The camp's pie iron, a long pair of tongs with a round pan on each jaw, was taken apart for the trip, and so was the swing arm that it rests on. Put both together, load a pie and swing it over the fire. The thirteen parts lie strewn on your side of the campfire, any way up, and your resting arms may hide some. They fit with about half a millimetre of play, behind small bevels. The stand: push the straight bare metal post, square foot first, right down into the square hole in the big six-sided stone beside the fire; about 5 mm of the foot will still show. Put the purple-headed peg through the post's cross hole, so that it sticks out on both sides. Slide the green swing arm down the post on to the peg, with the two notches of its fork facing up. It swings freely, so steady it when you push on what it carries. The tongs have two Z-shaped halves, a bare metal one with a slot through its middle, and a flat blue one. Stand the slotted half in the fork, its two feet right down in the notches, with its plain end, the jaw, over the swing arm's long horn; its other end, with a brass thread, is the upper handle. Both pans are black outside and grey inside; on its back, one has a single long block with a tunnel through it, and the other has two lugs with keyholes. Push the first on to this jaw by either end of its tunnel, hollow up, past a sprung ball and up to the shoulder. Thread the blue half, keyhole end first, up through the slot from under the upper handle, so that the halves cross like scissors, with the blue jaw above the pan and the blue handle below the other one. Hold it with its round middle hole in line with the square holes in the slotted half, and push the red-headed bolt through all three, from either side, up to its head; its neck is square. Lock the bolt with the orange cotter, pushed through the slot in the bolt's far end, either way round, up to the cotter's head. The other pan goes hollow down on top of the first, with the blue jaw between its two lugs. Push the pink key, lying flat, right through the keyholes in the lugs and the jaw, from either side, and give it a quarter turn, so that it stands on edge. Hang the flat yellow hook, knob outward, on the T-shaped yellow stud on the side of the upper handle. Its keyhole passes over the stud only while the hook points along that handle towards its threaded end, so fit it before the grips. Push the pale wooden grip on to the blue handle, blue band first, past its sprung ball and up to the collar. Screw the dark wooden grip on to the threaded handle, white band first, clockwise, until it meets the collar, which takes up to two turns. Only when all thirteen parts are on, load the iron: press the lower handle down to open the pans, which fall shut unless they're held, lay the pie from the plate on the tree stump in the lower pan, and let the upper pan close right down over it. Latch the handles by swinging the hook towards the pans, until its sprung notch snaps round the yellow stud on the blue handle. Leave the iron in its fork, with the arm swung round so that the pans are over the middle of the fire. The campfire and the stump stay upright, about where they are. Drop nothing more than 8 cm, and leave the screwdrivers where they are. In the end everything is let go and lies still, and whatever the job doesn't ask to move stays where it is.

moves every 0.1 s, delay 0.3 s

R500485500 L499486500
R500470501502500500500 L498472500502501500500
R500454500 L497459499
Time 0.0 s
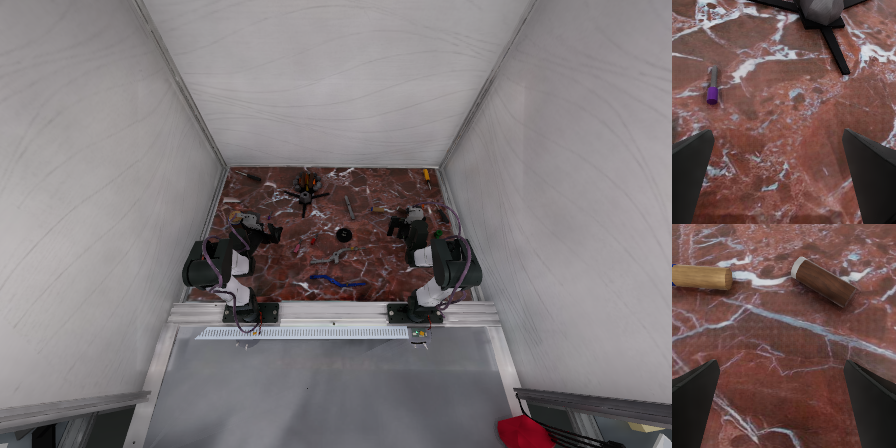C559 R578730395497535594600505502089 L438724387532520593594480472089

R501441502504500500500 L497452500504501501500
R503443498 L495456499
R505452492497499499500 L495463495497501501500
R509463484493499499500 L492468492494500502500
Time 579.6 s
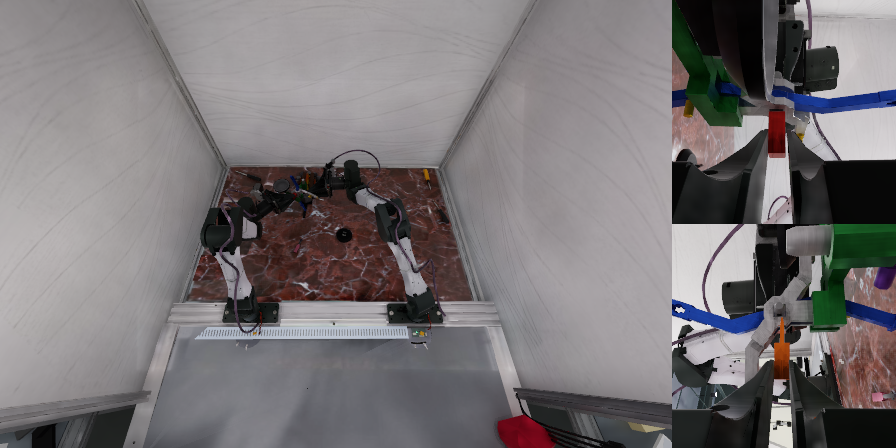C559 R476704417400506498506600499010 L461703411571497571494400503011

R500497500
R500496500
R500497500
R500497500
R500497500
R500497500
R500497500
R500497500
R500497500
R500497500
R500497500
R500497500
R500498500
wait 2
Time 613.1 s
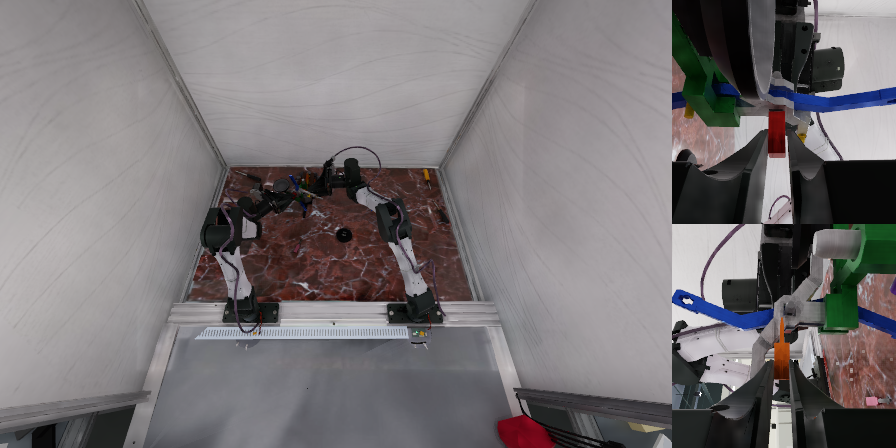C559 R476701417400506499505600506010 L461703411571497570494400502011

R501500499496500499490
R500498499
R500497499
R500497499
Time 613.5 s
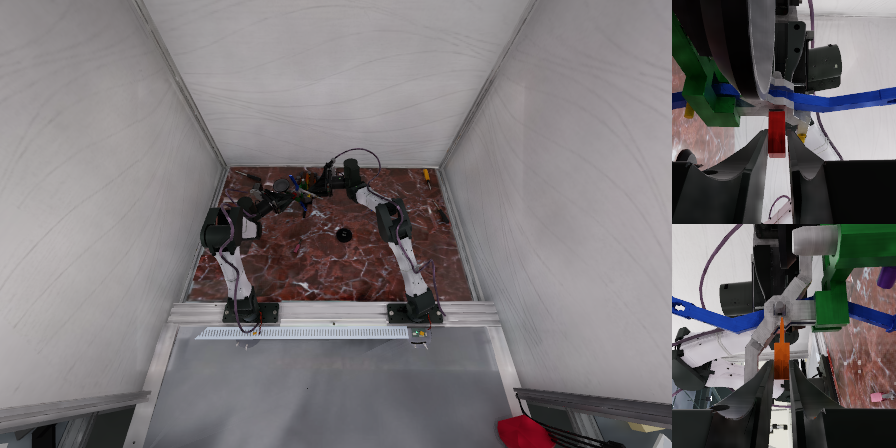C559 R476703417400508499508600500010 L461703411571497570494400502011

R500498499
R500498499
R500497499
R500498499
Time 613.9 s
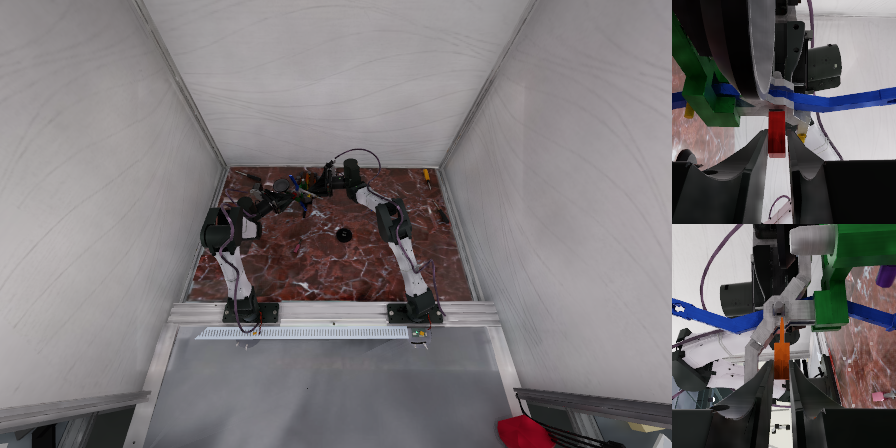C559 R476703417400508499508600499010 L461703411571497570494400502011

R500498499
R500498499
R501498500
R501498500
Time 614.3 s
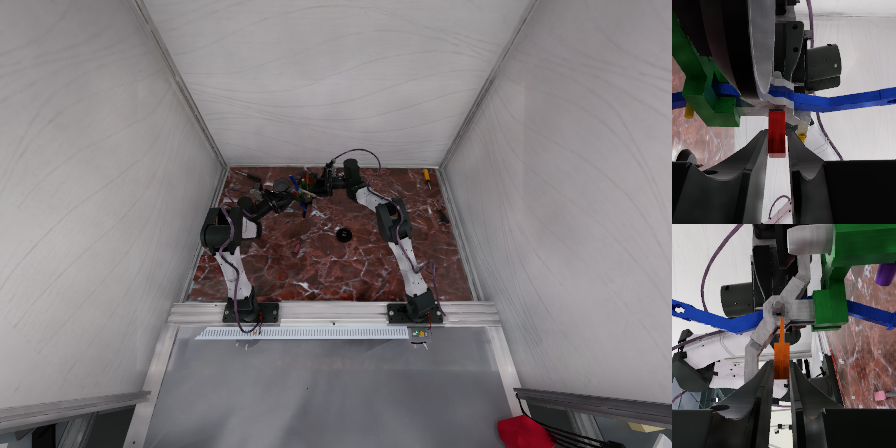C559 R476703417400508499508600498010 L461703411571497570494400502011

hold
hold
hold
hold
hold
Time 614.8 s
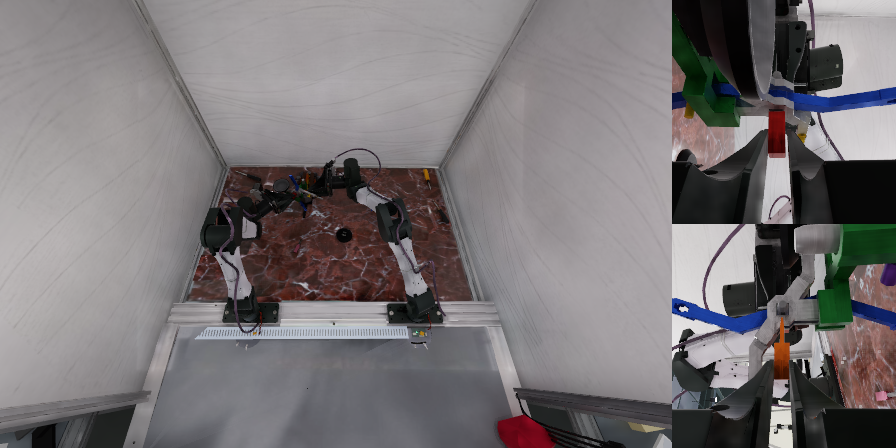C559 R476702417400508499508600498010 L461703411571497570494400502011

R497501499
R494501498
R492500497501501500490
R491501498
R489501497
R488501496501501500490
R488501497501502500490
R490501497
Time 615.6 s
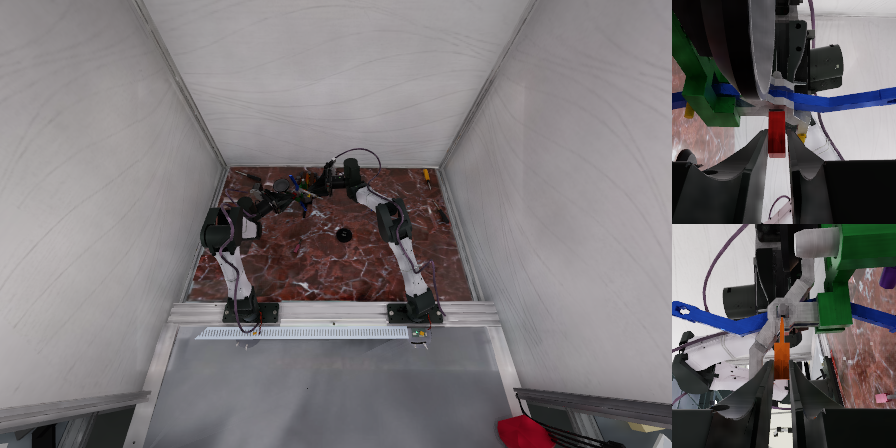C559 R476702418400508501508600498010 L461703411571497570494400502011

R492501498
R494501500
R496501502
R496501501
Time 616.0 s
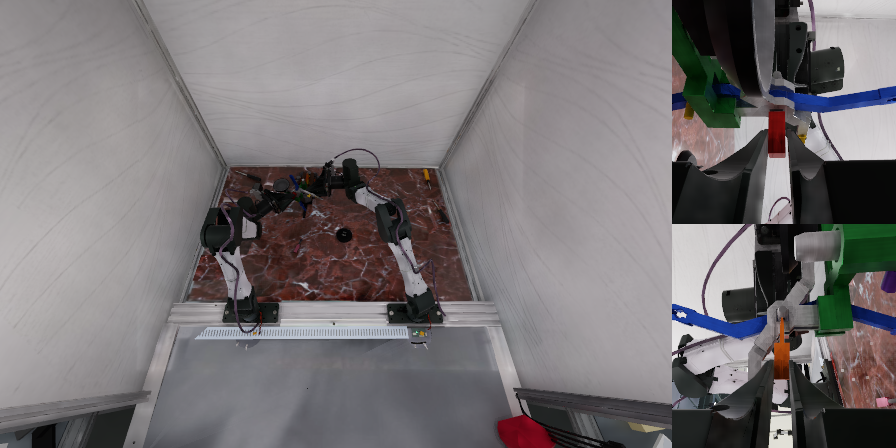C559 R475702417400508501508600498010 L461703411570497571494400502011

R496501501
R496501501
R496501501
R496501501
R496501501
R496501501
R496501501
R496501501
R496501501
R497501501
R497501501
R497501501
R497502501
R498501501
R500500500
R503499499500499501490
R504499498
R505499498500498501490
R508500497499496501490
R510502495498495500490
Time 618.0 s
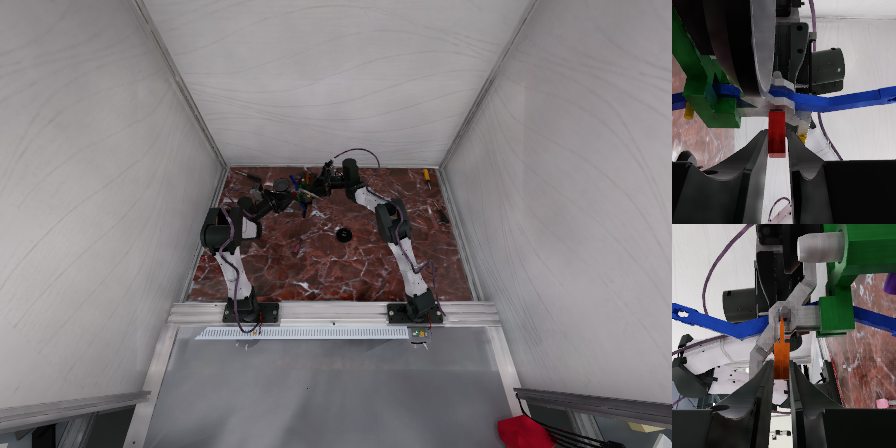C559 R475702418400508502508600499010 L461703411570497571494400502011

R511502494498495500490
R510503496498495500490
R510503497498496500490
R510503497498496499490
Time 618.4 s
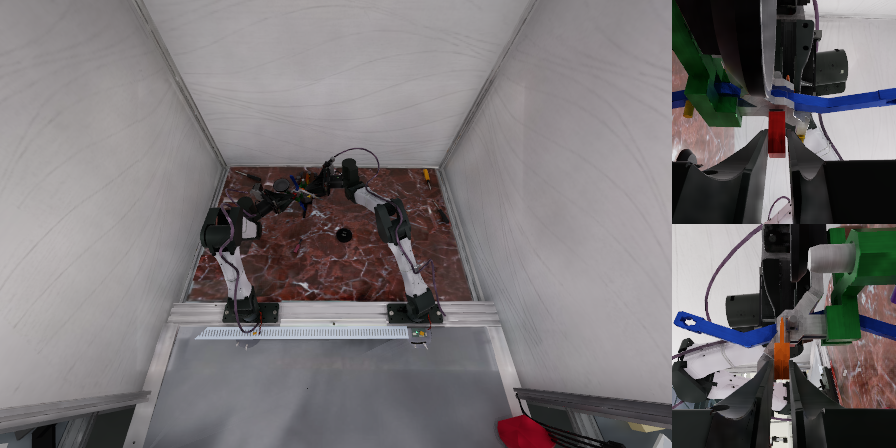C559 R474701418400507504507600501010 L461703411571497571494400503011

R510504497498496499490
R510504496498496499490
R510503496498496499490
R510504496497495499490
R510504496497496499490
R508503495498496500490
R506502496499497500490
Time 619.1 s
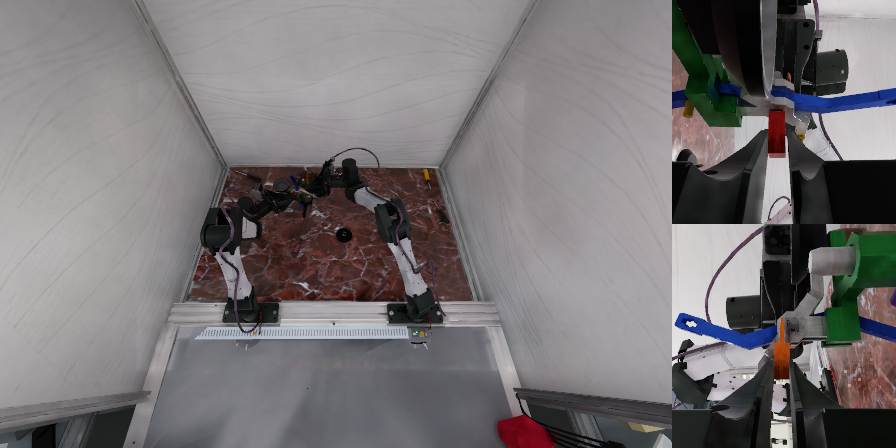C559 R474701419400507504507600501010 L461703411571497571494400503011

R505502498
R504502499
R502502500
hold
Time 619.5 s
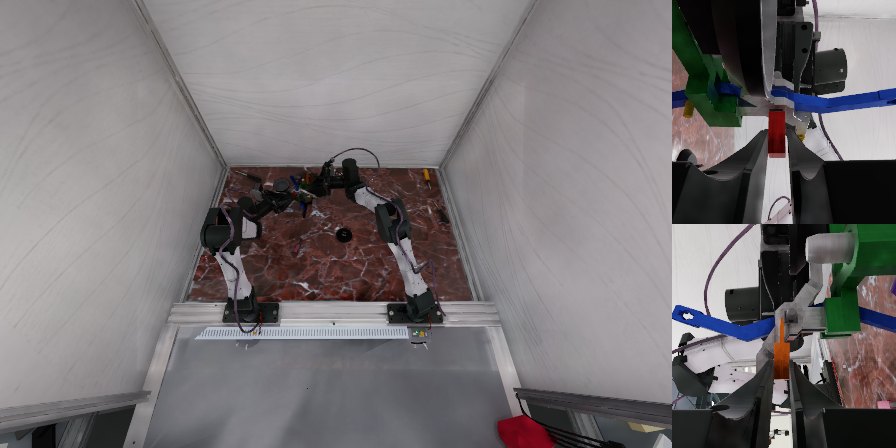C559 R475701417400507501507600500010 L461703411571497571494400503011

hold
hold
hold
hold
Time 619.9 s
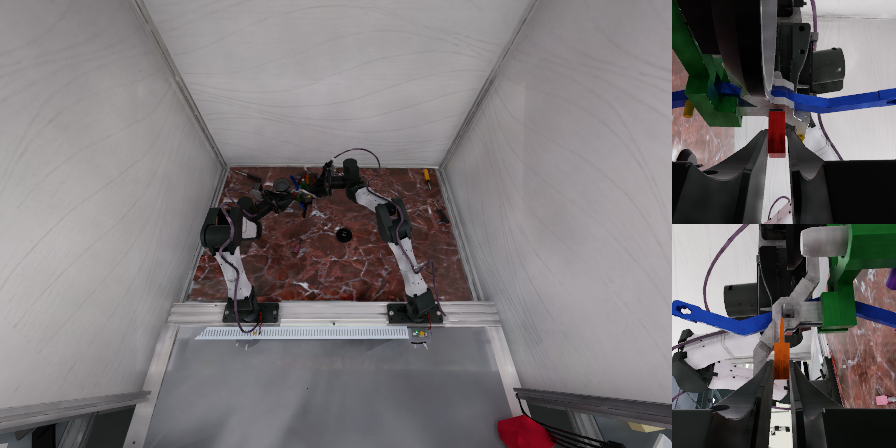C559 R475702417400507500507600500010 L461703411571497571494400503011

hold
R501502500499500500490
R502504500498500501490
R502504500
R502502500
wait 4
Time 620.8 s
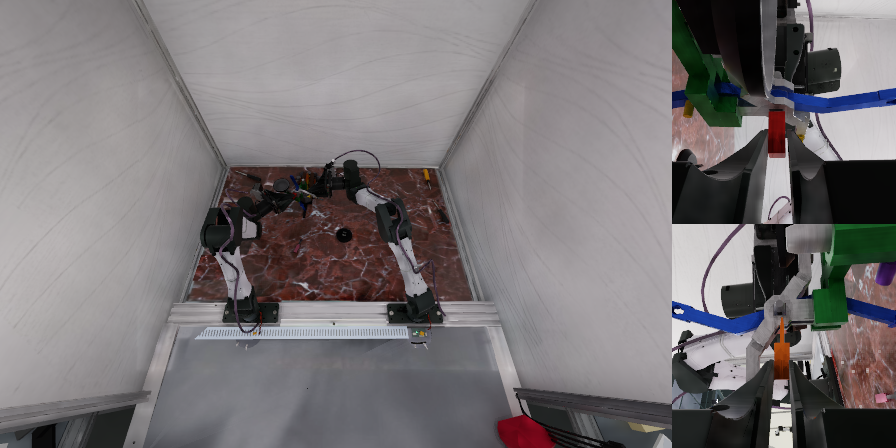C559 R476703417400508500508600498010 L461703411571497571494400503011

hold
hold
R500501501497501500490
R499502501493502499490
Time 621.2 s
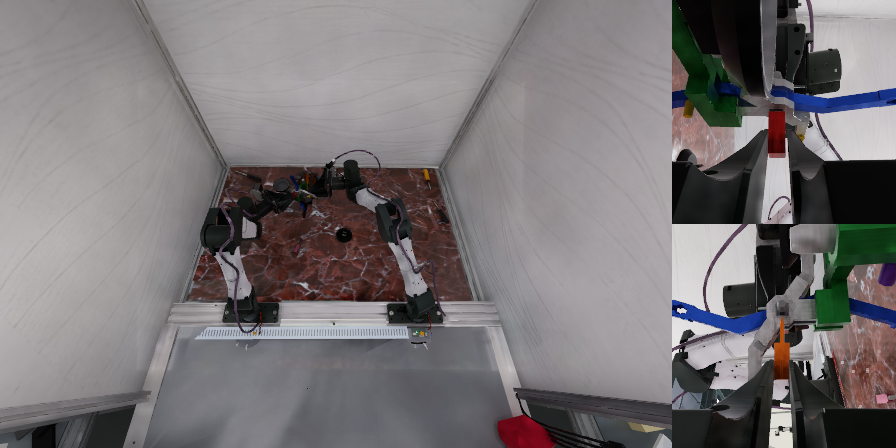C559 R476703417400507500507600498010 L461703411571497571494400503011

R499503501493502499490
R499502501495502499490
R499500502
R499500502
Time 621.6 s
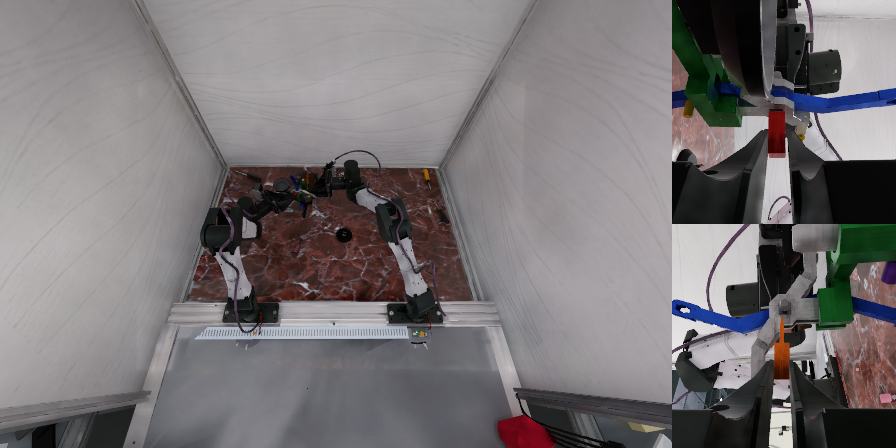C559 R476703417400506500506600494010 L461703411571497571494400503011

R499499502
R499499502
R499499502
hold
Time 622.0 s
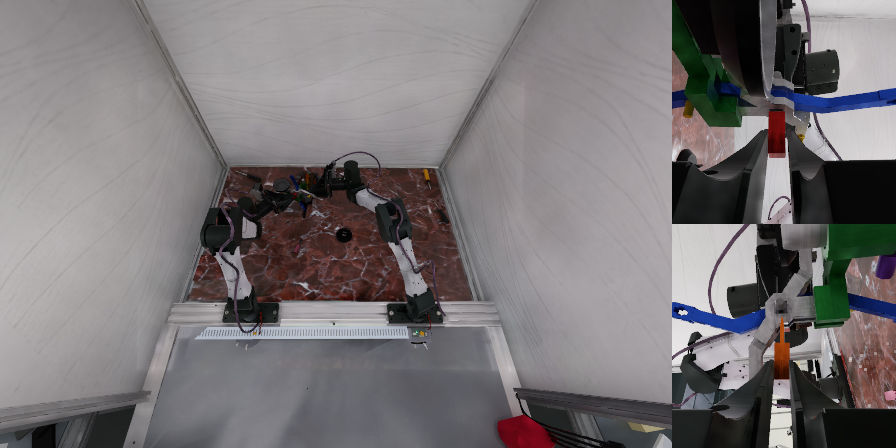C559 R476703417400507500507599492010 L461703411571497571494400503011

hold
hold
hold
hold
R500498499499500500490
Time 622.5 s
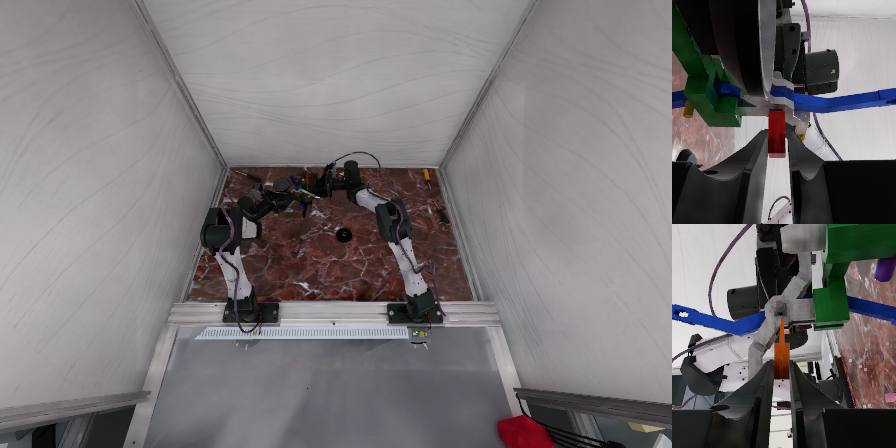C559 R476703417400507501507599492010 L461703411571497571494400502011

R500498500497500501490
R500498500
R500498499
hold
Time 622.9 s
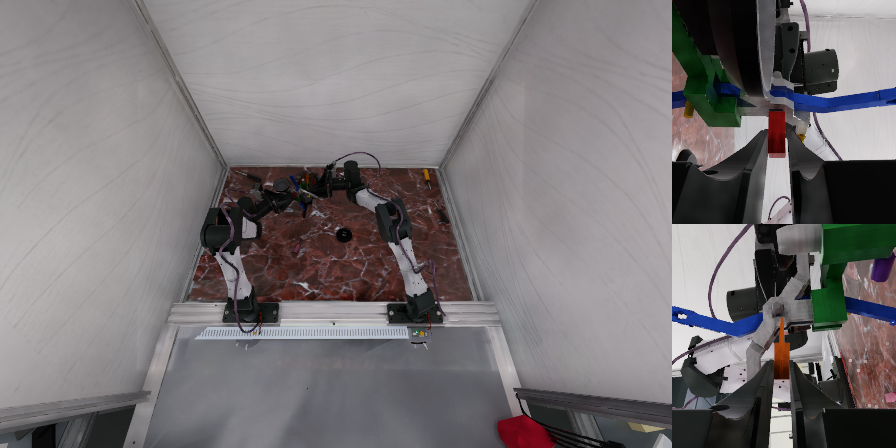C559 R476703417400507501507599491010 L461703411571497571494400502011

hold
hold
hold
hold
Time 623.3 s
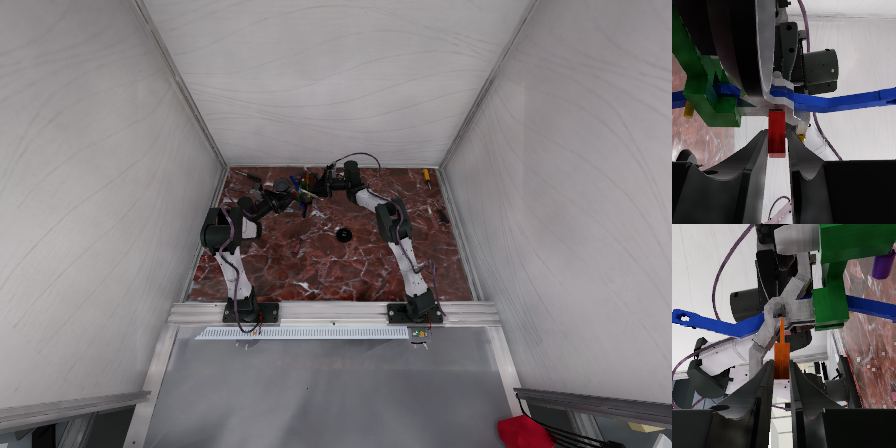C559 R476703417400507501507599488010 L461703411571497571494400502011

hold
hold
R500500499504499501490
R500500499508498501490
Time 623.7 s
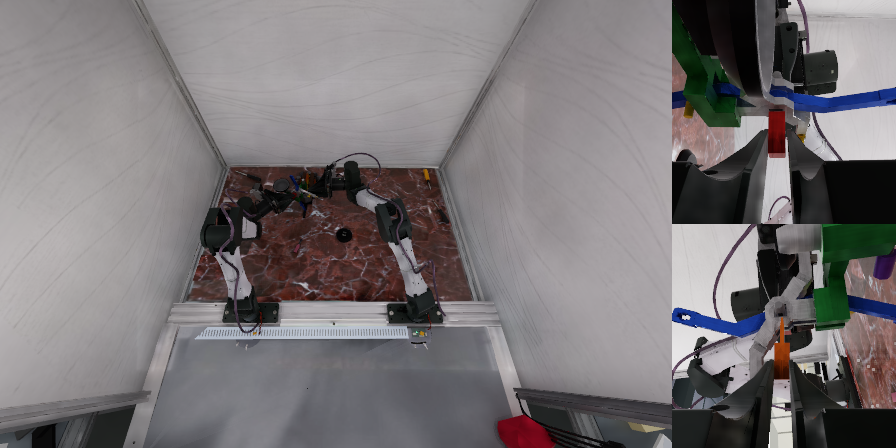C559 R476703417400506501506599489010 L461703411571497571494400502011

R500500500509498501490
R501501500508498500490
R501501500506498500490
R501500500505499500490
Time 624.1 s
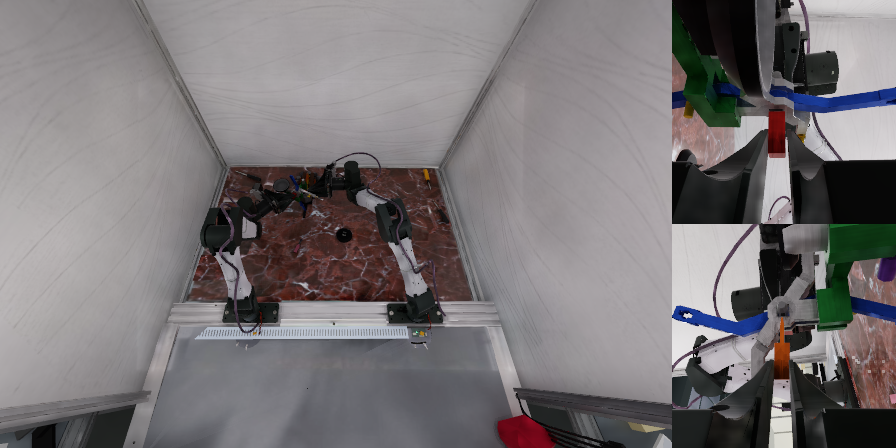C559 R476702417400506502506599491010 L461703411571497571494400502011

R501500501504499500490
R500500501503499500490
hold
hold
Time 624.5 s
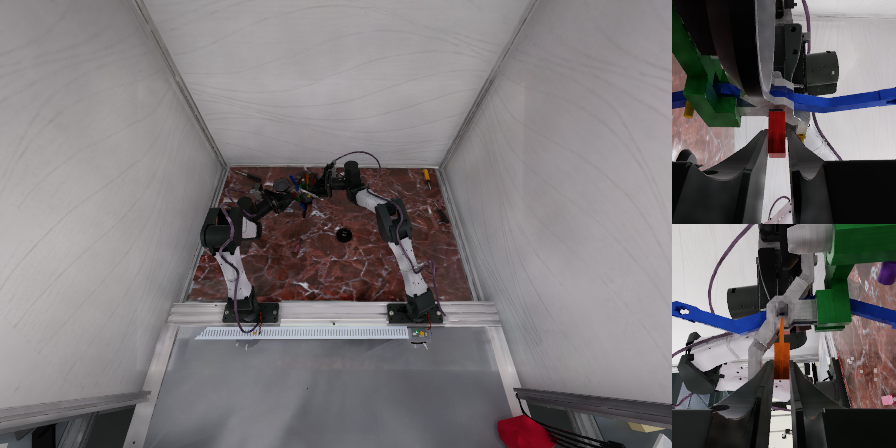C559 R476703417400506501506600495010 L461703411571497571494400502011

hold
R501502501
R501504501
R501505501
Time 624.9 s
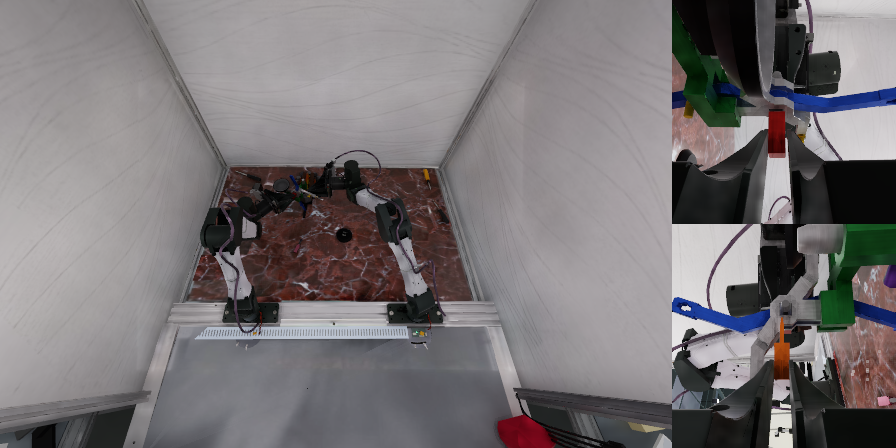C559 R476702417400505501505600499010 L461703411571497571494400502011

R497505501498501500490
R494505500498503500490
R491505500498504500490
R490505500497504500490
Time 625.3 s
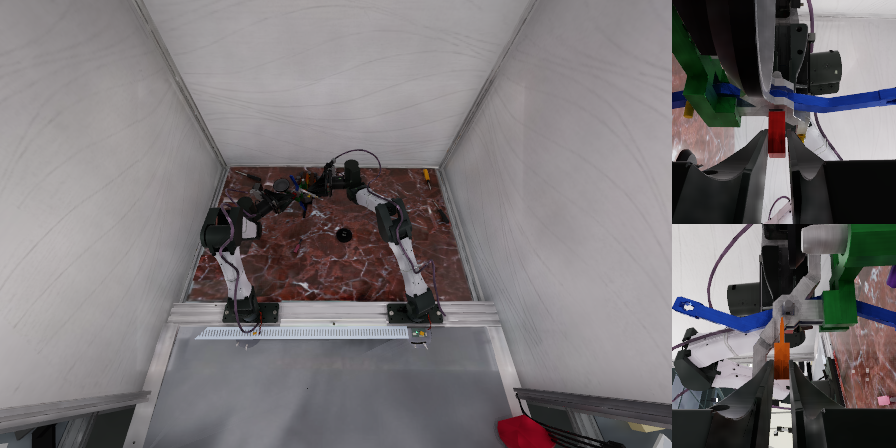C559 R476702417400505500505600499010 L461703411571497571494400502011

R491505500498504500490
R489505499498504500490
R488505498498504500490
R487506497498504500490
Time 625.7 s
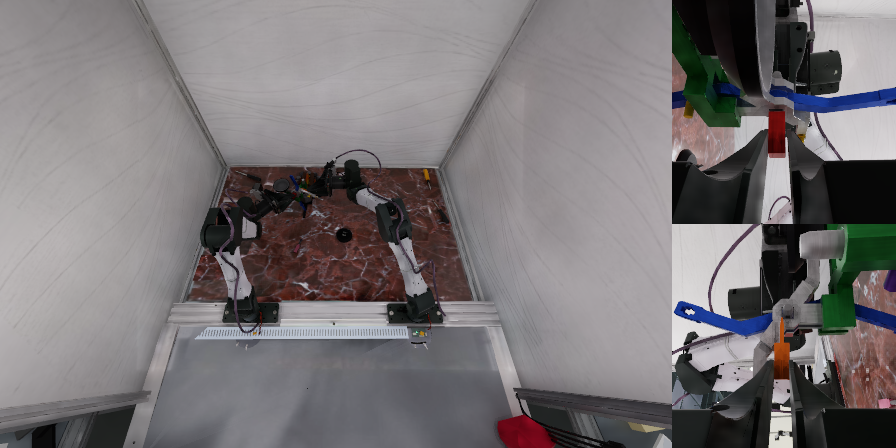C559 R476702418400505502505600498010 L461703411571497571494400502011

R488505496498503500490
R490505496
R494505496498501500490
R498505496498500500490
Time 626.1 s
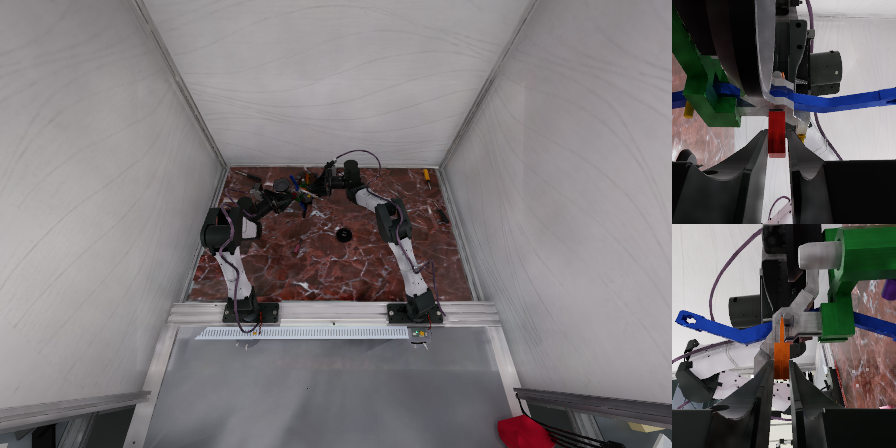C559 R475702419400506505506600498010 L461703411571497571494400502011

R499505496
R498505496
R498505496
R498505496
R498505496
R498505496
R498505497
R498505497
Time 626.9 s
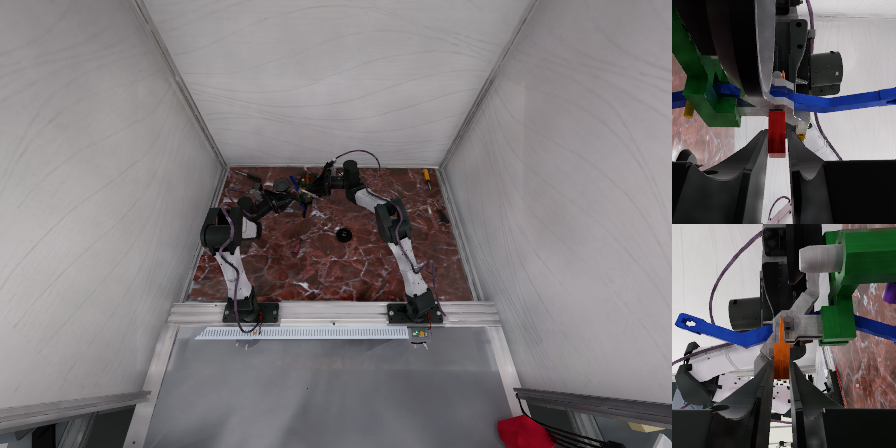C559 R475702419400506506505600498010 L461703411571497571494400502011

R498504497
R498504497
R498503497
R498503497
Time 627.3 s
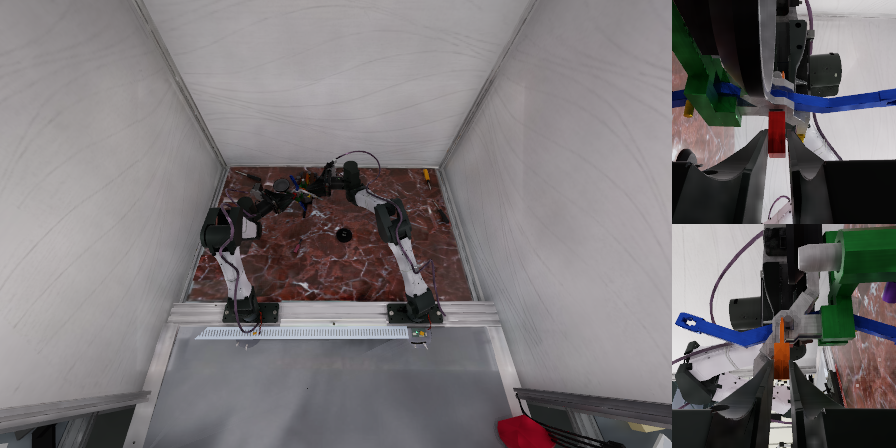C559 R475702419400505506505600498010 L461703411571497570494400503011

R498503497
R501500497500498500490
R504498497501496501490
R506497495501495501490
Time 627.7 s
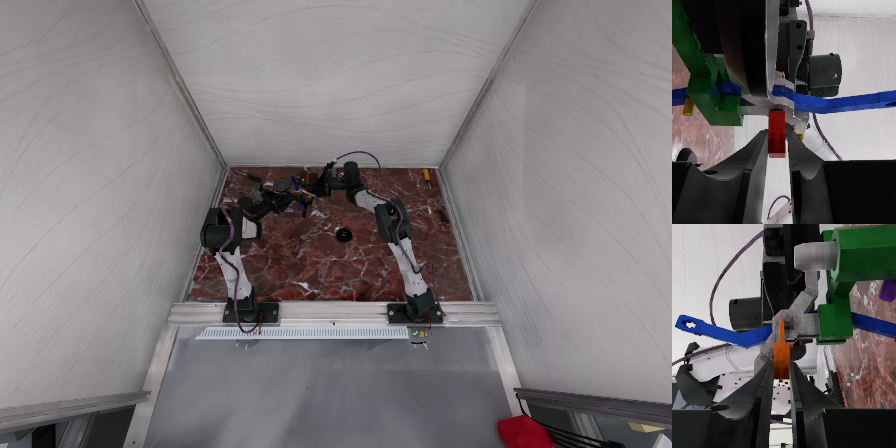C559 R475702419400505507505600497010 L461703411571498570494400503011

R508497493501493501490
R508497494501493501490
R507497495501494501490
R506497501503498502490
R506496503503499502490
R506496503503499502490
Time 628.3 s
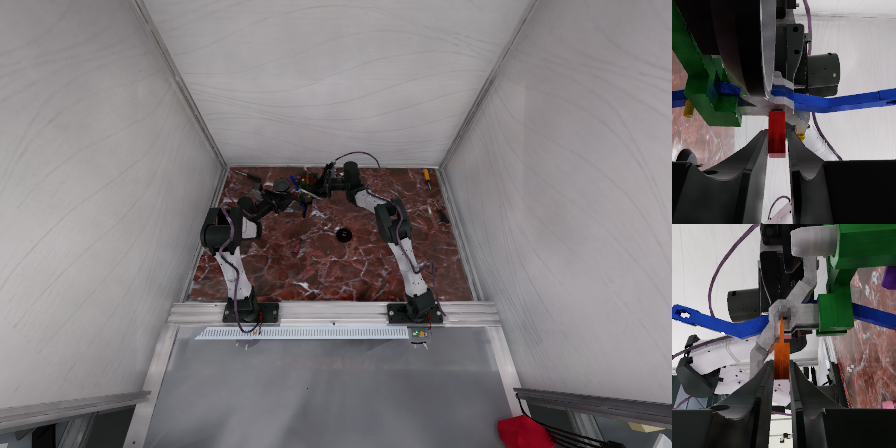C559 R475703417400505503505600496010 L461703411571497571494400502011

R506496503503499502490
R506496503503499502490
R506496503503499502490
R505496503503499502490
R504496501503499502490
R502497501
R501498502
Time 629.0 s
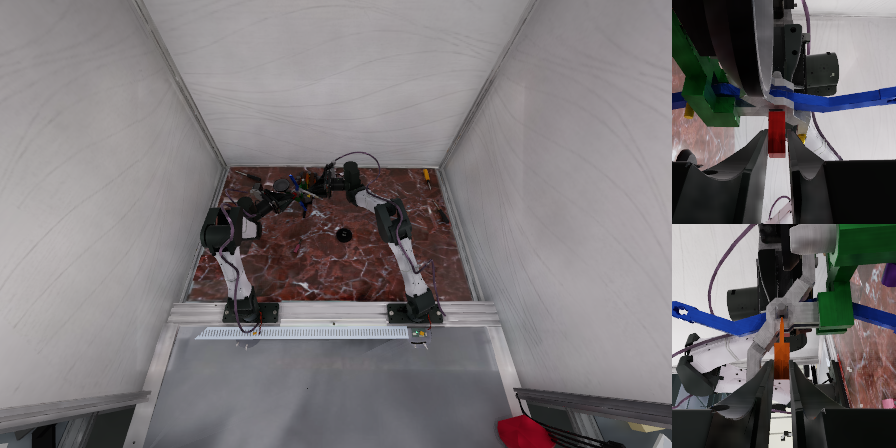C559 R475702417400505502505600496010 L461703411571497571494400502011

R500500502
R500501502
R499502502
R499502502
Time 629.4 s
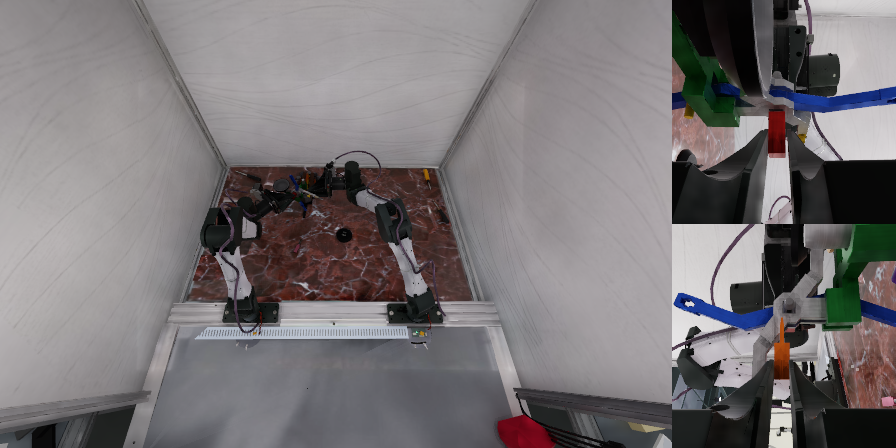C559 R476701416400503500503600498010 L461703411571497571494400502011

R499502502
R499502502
R500502502
R499502502
R500502502
R500502502
R500503502
R500503501
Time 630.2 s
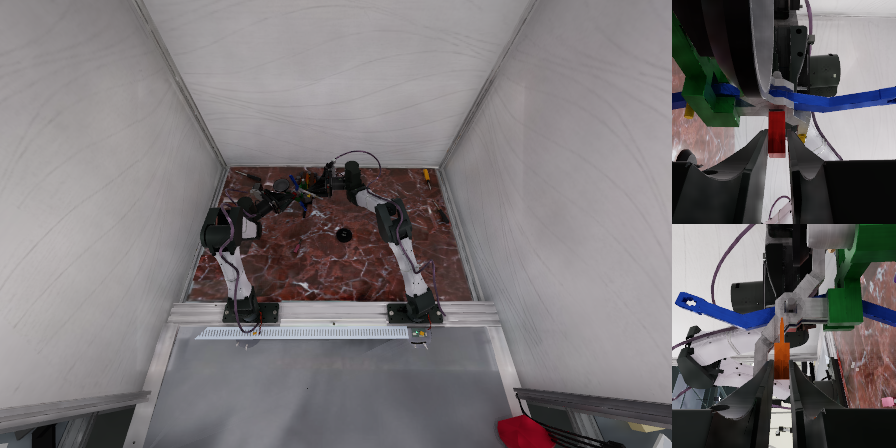C559 R476701416400503500503600499010 L461703411571497571494400502011

R500502501
hold
hold
hold
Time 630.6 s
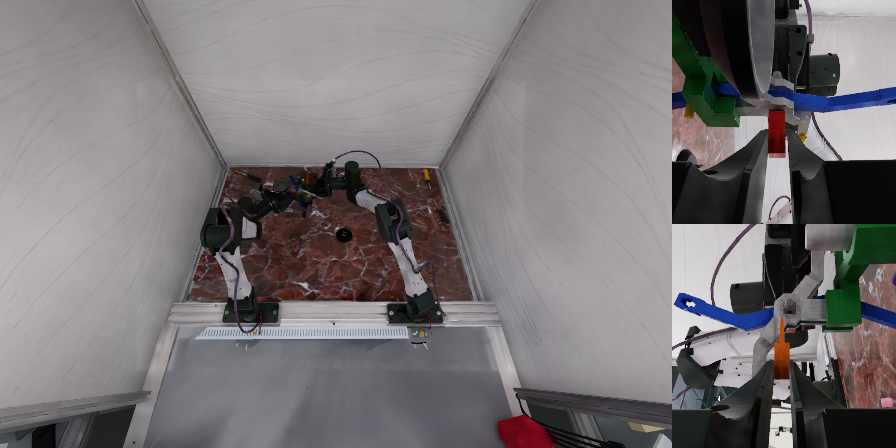C559 R476701416400503500503600499010 L461703411571497571494400502011

R500502501500500497490
R501504502499499496490
R501504502500499496490
R501504501500499497490
R502506499
R502506499
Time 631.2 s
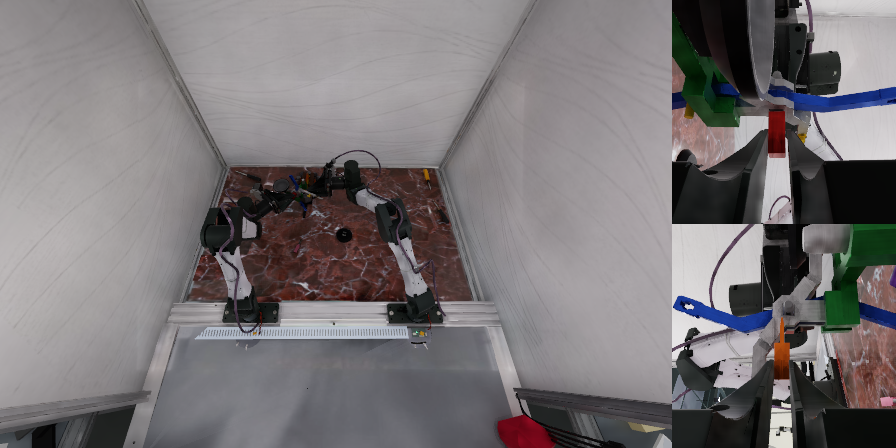C559 R476701417400505500505600498010 L461703411571497571494400502011

R502505500
R502504500
R502503500
R501502500
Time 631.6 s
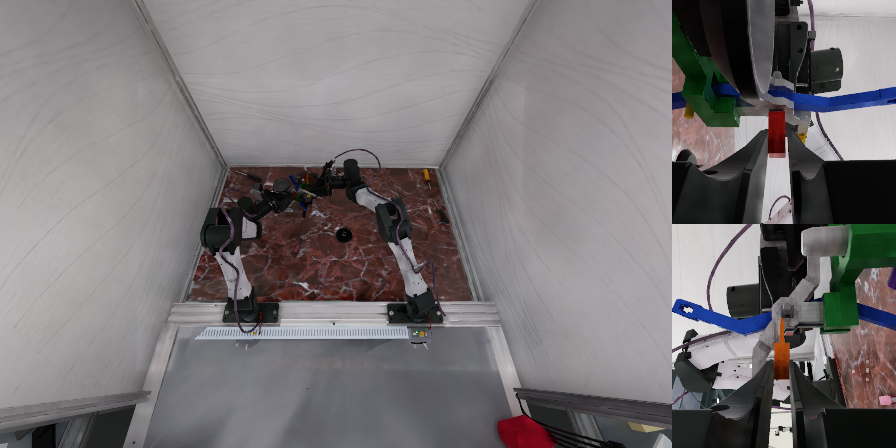C559 R476701417400506500506600498010 L461703411571497571494400502011

hold
hold
hold
hold
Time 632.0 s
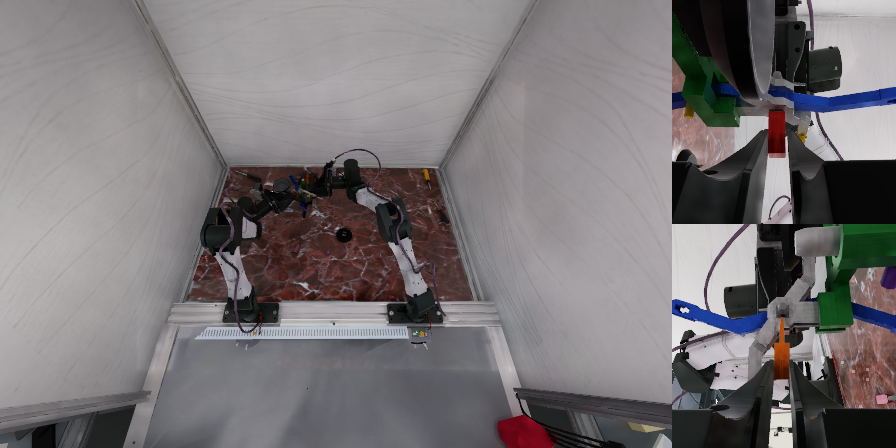C559 R476702417400507500507600498010 L461703411571497571494400502011

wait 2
R497500499500501500490
R494500500501502500490
R491500500
R491500501501503500490
R491500501501504500490
R489500500501503500490
R488500499501503500490
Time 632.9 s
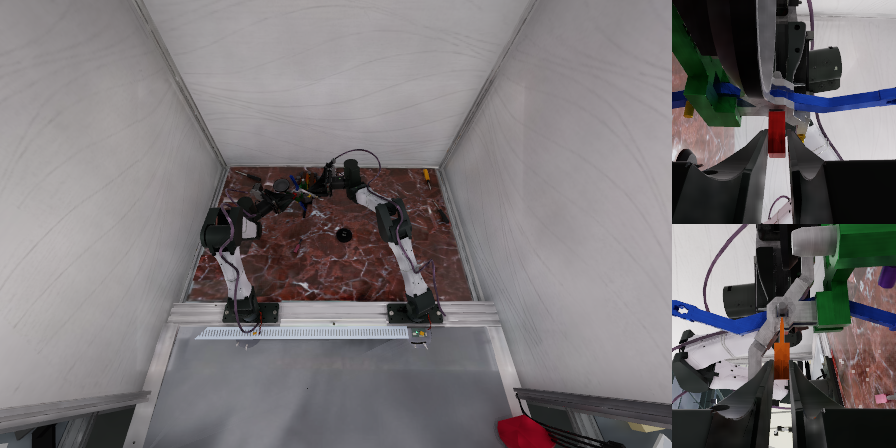C559 R476703417400507500507600498010 L461703411571497571494400502011

R487500498501503500490
R488499498
R488499498
R492499498
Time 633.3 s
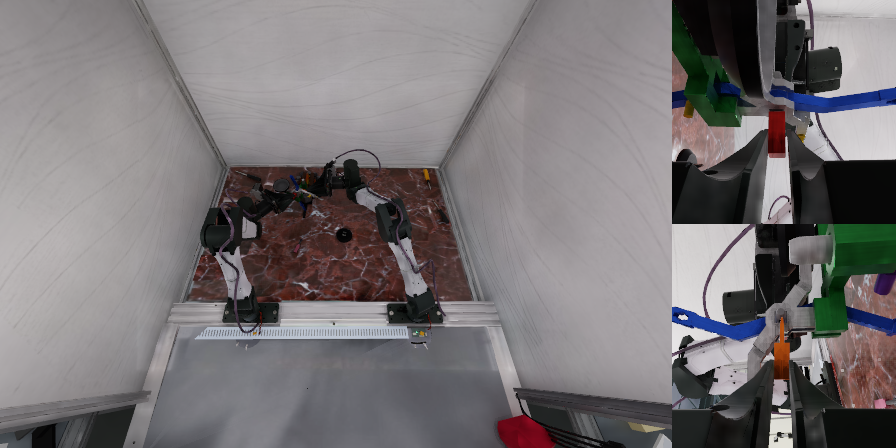C559 R476703418400508503507600498010 L461703411571497571494400502011

R495499498501501500490
R495499498
R495499498
R495499498
R495499498
R495499498
R495499498
R495499498
R495499499
R496498498
R497497498
R499496497
R503495500
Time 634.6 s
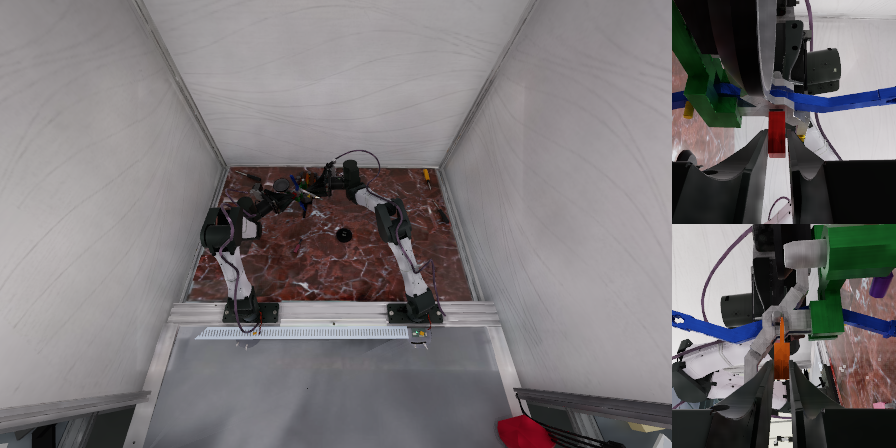C559 R475704419400508504508600498010 L461703411571497571494400502011

R505495501
R505495501
R505495501
R505495501
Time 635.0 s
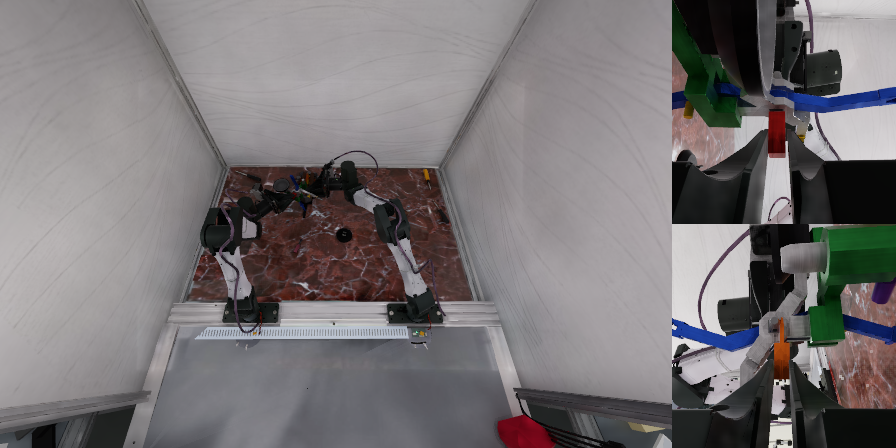C559 R473704418400509505509600498010 L461703411571497571494400502011

R504495500
R503495499
R502495498
R501496499
R500496499
R500496499
R500496499
R500496500
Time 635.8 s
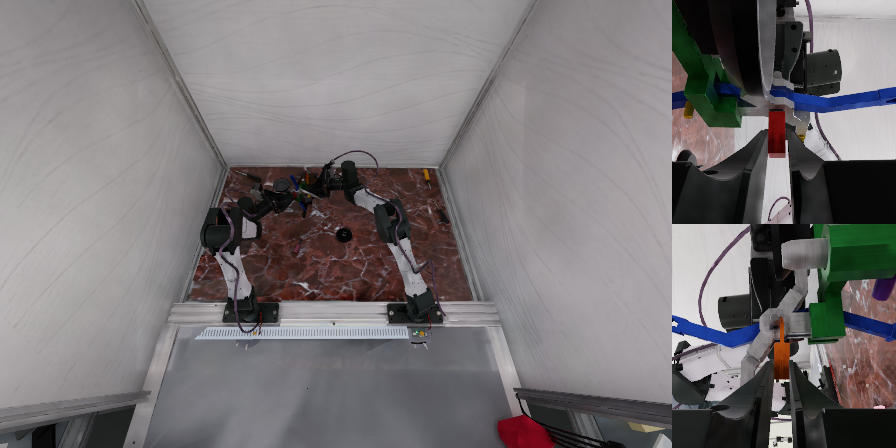C559 R473704418400508504508600498010 L461703411571497571494400502011

R500496500
R500496500
R502498499500499501491
R505499498500498501491
R506499498
R507500497499497501491
R508500497499496501491
R507502498498497500491
R504504499497499499491
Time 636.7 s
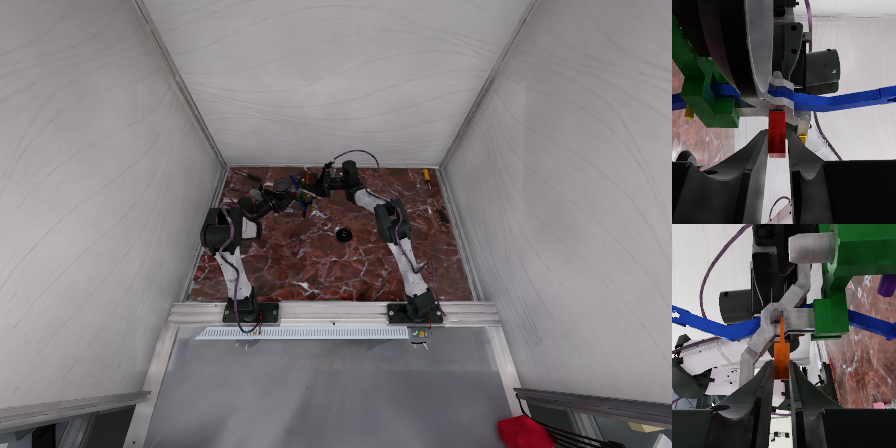C559 R475703417400506501506600500010 L461703411571497571494400501011

R502505501497501498491
R500506503496502498491
R500506504496503498490
R499506504497503498491
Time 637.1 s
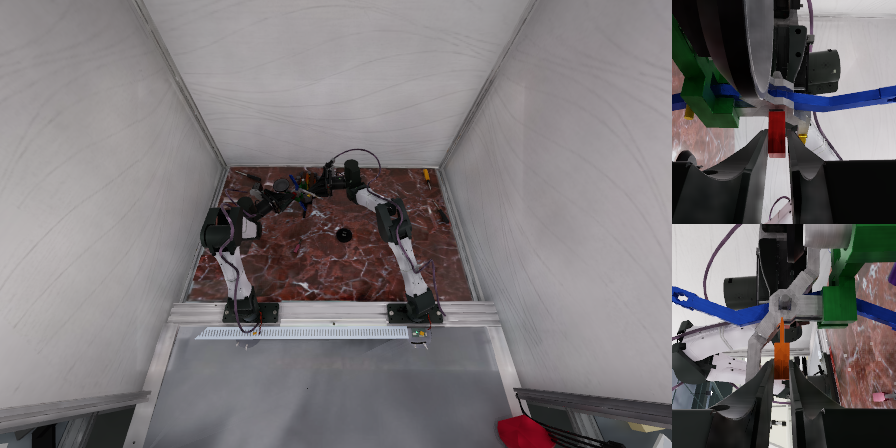C559 R476702416400505498505600502010 L461703411571497571494400501011

R500506504497503498490
R500506504497503498490
R500506504497503498491
R500506504497503498490
R499506503497503498490
R500505503497502498490
R500505502497502498490
R500503502
R500501501
hold
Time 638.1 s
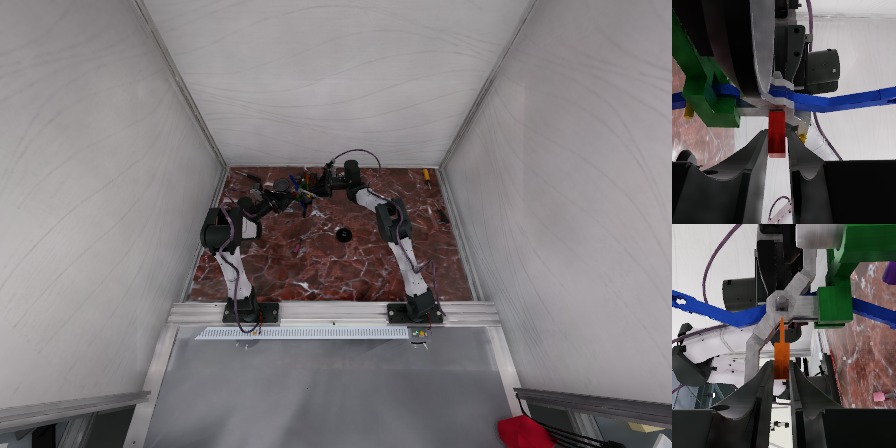C559 R476703416400506498506600500010 L461703411571497571494400502011

hold
hold
hold
R500498500
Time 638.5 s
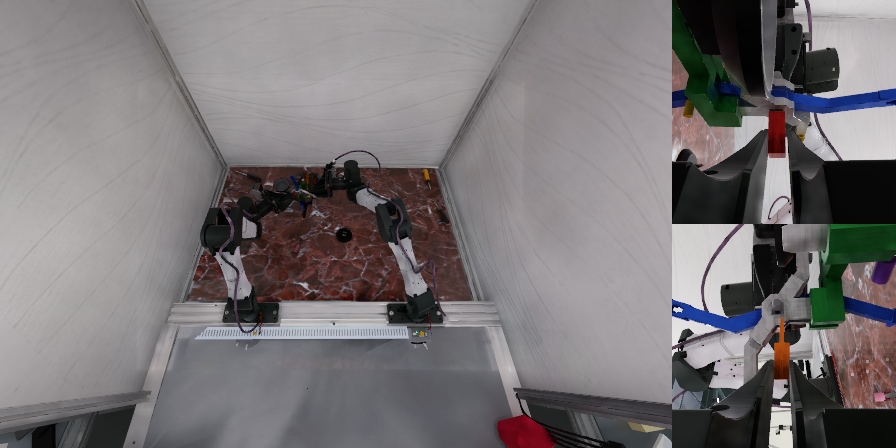C559 R476704417400507500507600497010 L461703411571497571494400503011

R500496502503501502490 L501500500499501500490
R499494504505502503490 L502501501498503500490
R499493505506503503490 L502501503497502500490
R499492505506503503490 L501500505497502500490
R499493504505502503490 L501499504
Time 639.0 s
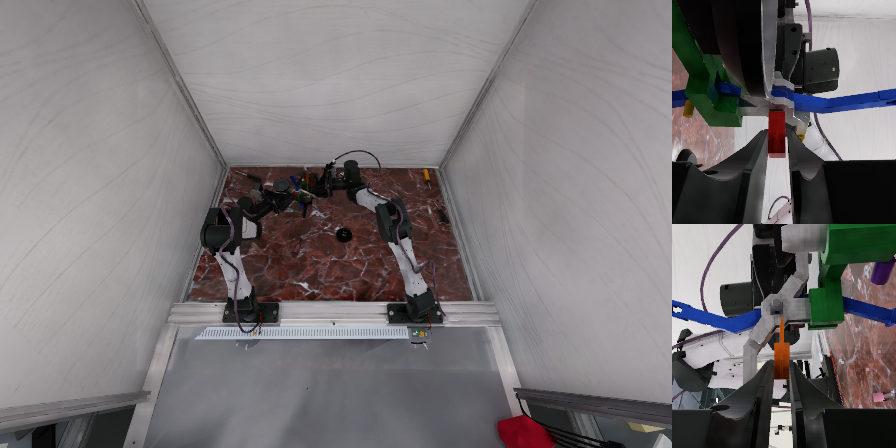C559 R476704417400507500507600498010 L461703411571498571494400503011

R499493502504501502490 L500499504
R500495501501501501490 L500498502500500500490
R500498500499500500490 L500496501502500500490
R500498500 L500496501
